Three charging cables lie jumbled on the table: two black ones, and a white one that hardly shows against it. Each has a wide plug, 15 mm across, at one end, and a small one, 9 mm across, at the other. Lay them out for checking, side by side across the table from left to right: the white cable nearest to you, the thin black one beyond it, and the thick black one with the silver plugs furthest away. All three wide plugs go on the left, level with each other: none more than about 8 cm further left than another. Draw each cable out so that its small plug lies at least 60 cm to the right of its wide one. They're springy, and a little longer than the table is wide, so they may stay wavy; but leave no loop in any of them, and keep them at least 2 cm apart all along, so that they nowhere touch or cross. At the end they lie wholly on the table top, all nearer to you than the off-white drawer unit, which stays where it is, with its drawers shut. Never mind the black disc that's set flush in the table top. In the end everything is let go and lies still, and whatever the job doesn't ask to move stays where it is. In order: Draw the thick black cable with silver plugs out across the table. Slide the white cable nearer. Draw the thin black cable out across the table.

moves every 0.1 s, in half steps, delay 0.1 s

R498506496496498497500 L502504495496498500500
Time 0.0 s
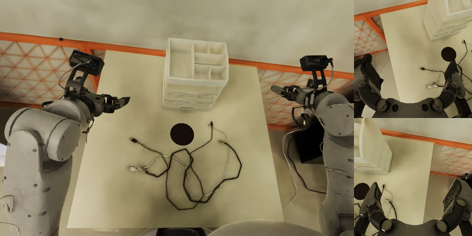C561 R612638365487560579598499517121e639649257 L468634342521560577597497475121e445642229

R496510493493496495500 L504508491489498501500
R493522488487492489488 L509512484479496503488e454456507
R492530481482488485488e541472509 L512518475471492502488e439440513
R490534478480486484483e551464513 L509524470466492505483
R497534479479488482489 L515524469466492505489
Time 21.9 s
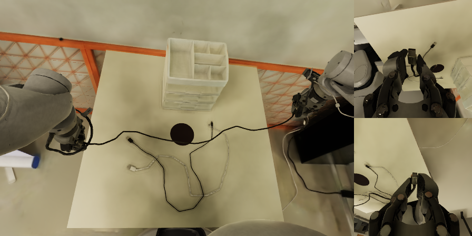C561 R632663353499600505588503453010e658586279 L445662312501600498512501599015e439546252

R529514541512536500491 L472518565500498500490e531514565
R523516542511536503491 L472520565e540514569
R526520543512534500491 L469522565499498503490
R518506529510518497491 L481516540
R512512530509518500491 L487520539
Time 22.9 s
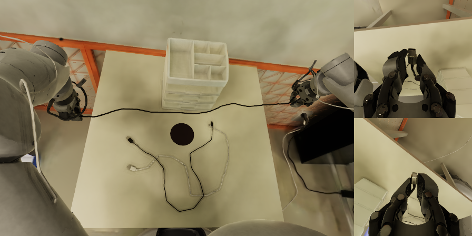C561 R641674373503597524555518418010e651589284 L435673339502600499508501600015e451560278

R497546520506514503491e479522511 L494548526
R497562515507512505491e479526511 L495564521e523558533
R504560511504510500491 L500564513e523558530
R500562504504508500491 L497566504
R495568503505508502491 L498572501
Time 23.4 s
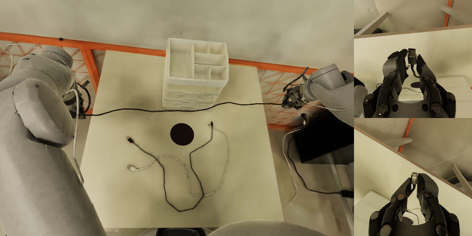C561 R642687378505595530544525414010e646598287 L433686346501600499508501600015e455574286

R494576497504508503491 L504578498
R496550497 L504550500
R490548494 L508548493
R485556494 L511560494500502500490
R485554490496500502491 L509558488
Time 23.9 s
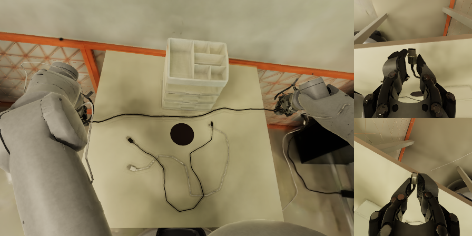C561 R641702377506594532540528413010e642607287 L433701345501600499508501600015e457585288

R471536477489492501491 L518538474500508500490
R462524468484484500491 L526526463500512500490
R449518457478478501491 L532518446497512499490
R450510459479478500491 L529512448500512500490
R467502477488486500491 L520506466499508498490e483480489
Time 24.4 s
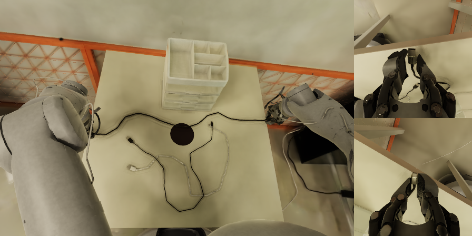C561 R633711368502598519550516415010e637610288 L439710337500600499516501599015e456586288

R470500482489488501491e478490510 L517504473499506498490e483488489
R471502480488486502491e474490512 L517504477502506499490
R474500485490486499491 L520506473499506498490
R480500488493490499491 L514504479500506500490
R485498494496494500491 L507502487
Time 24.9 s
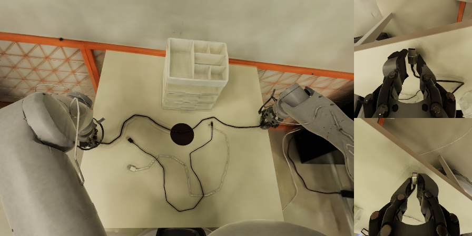C561 R627712362500600509560507420010e633609290 L443711329501600498521501598015e454581286

R489498497496496500491 L506502490
R488500495496496502491 L507504492
R487504493496494502491 L506506490500504500490
R489504492496494502491 L507504492
R488502495496496500491 L504504491
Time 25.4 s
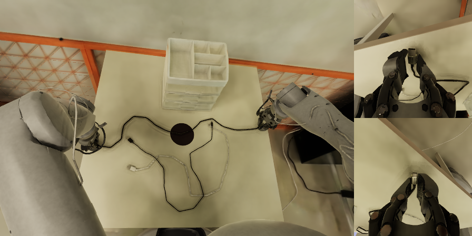C561 R624713360499600504563504423010e631609291 L444712327500600499524501597015e453580286

R491502496 L503504494
R493504499 L503504496
R495504498 L502506499
R494502501 L502504499
R494500501e490494503
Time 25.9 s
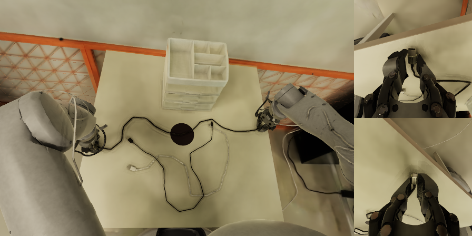C561 R624714359499600503564502423010e629610291 L445713325500600498524502597015e453580286

R494498501
R496498502
R496498502
hold
hold
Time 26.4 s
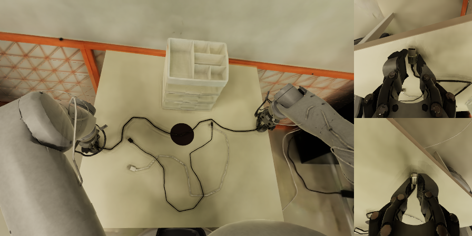C561 R623714359499600503564503423010e628610291 L445713325500600498524501597015e453581286

hold
hold
R499498503500498500506
hold
hold
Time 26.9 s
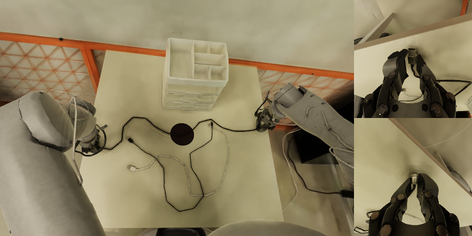C561 R623714359499600503565503424010e628610291 L445713325500600498524501597015e453581286

hold
hold
R502498499500500500514 L500498500500502500514
R500494500500500500508 L500494500500502500508
R497468499500500500510 L502472499499500498513
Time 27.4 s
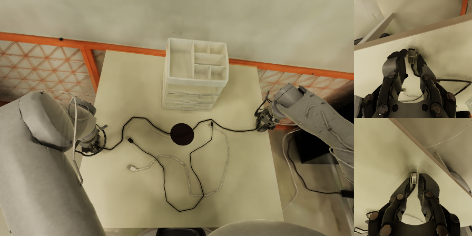C561 R623714359499600503565503424017e628608291 L445713326500600499525501597020e453580285

R496446497500498500500 L503450496499500498507
R483440493501488502500 L516446491
R469446485501480502500 L527450483
R453466476498470501500 L543468474
R449480473500464500500 L548484471
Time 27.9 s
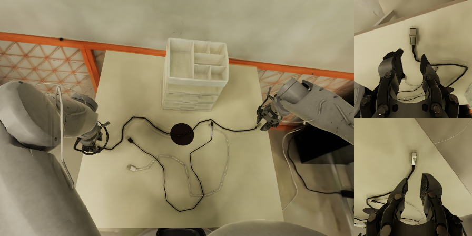C561 R618703357499600502573503431023e634597292 L449703324501600499525501597030e452571283

R442490468498460501500 L555490468e491484487
R442490468498460501500e482462505 L557490471e491486487
R442490468500462500500e478464505 L559490470
R443488467499462498500 L559490470
R444490469499460498500 L559490470
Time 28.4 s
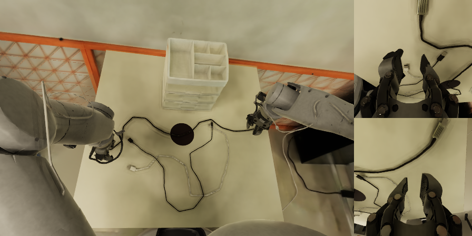C561 R605700349498600501592503460023e632588293 L462700316501600498524501597030e452566281

R442490468500460500500 L557490471
R444490469498464501500 L554490470500500500500
R451490472497468499500 L550490475
R464494481499476498500 L537494480e497500499
R470496482500480500500e496498500 L528494485e494502497
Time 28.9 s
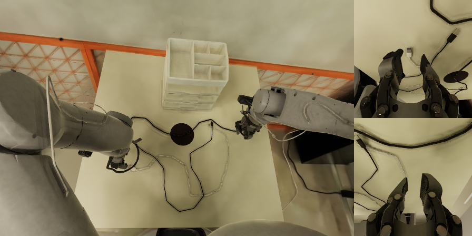C561 R592698342498600500599502490023e626583293 L475698309500600499524501597030e454563282

R475496484500482500500e498500501 L525496484
R474496485498486501500 L525496487
R480498488498488501500 L518498490
R482496492500490500500 L514498492
R487498493500492500500 L512498493
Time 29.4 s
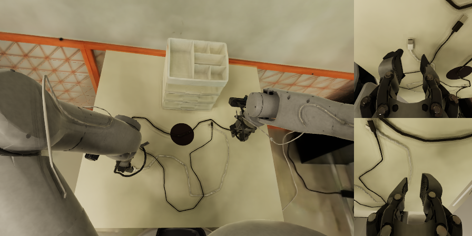C561 R586698339498600500600502504023e625583294 L480697307501600499524501597030e454563282

R487498493500492500500 L512498493
R489498492500494500500 L511498494
R489498492500494500500 L510498492
R490498494500492500500 L510498492
R492498498 L507498496
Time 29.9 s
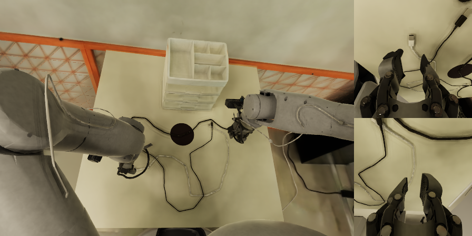C561 R584697338498600500600502509023e623582294 L483697305501600499524501597030e455563282

R496498497 L504498498
hold
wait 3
R500518504500500500493 L502518499
R500536509500498500493 L502536499500502500500
R502550508500498500491 L501548497498504501494
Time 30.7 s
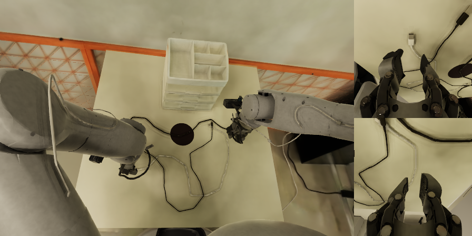C561 R583699338498600500599502512020e622583294 L484699305501600499524501597030e456564283

R501548506500498500495 L503546496497504499494
R500542504 L503540496
R500534504 L502532499
R500524504 L502522499
R501518502 L502518499
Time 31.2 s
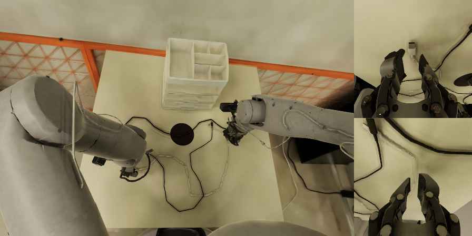C561 R583709340498600500599502513013e619591295 L484708305501600498526502597024e458572287

R500516500 L502518499500502500500
R500516500 L502516499
R498516501 L502514499e493516499
R498514501 L502512499e493516499
R500512500 L499510498
